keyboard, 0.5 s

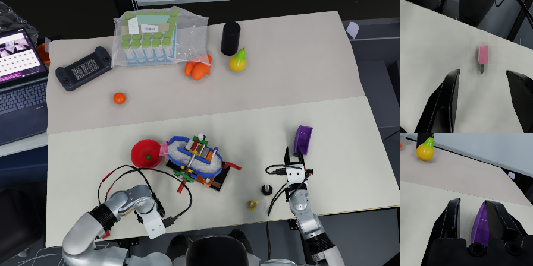R 282 893 284, 2 10 99, 95 -32 2, 24. L -144 959 85, 11 96 -24, -90 -1 -44, 42. Camera 1021, -1 93 36, 100 1 0

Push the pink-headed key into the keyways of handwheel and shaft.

L> s1
